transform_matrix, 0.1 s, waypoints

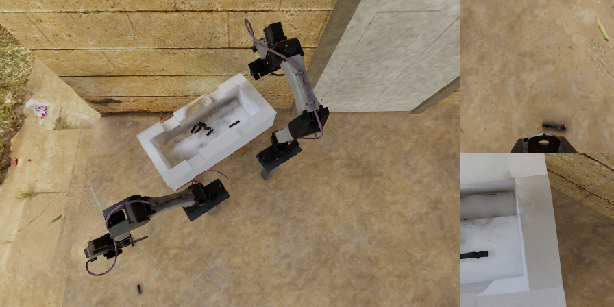R 270 -261 749, 45 -3 -89, -4 -100 1, 87. L 44 710 383, 5 64 -77, 100 -7 1, 11. Camera -211 201 1585, 27 -17 -95, -54 -84 0
right matrix: 0.894 -0.043 0.446 0.270 -0.034 -0.999 -0.028 -0.261 0.447 0.009 -0.895 0.749; gripper: 0.087
left matrix: 0.048 0.998 0.049 0.044 0.766 -0.069 0.639 0.710 0.641 0.007 -0.767 0.383; gripper: 0.011

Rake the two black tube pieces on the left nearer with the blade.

right matrix: 0.894 -0.048 0.446 0.270 -0.038 -0.999 -0.032 -0.260 0.447 0.012 -0.895 0.749; gripper: 0.088
left matrix: 0.080 0.994 0.070 0.066 0.625 -0.105 0.774 0.734 0.777 -0.018 -0.630 0.373; gripper: 0.000
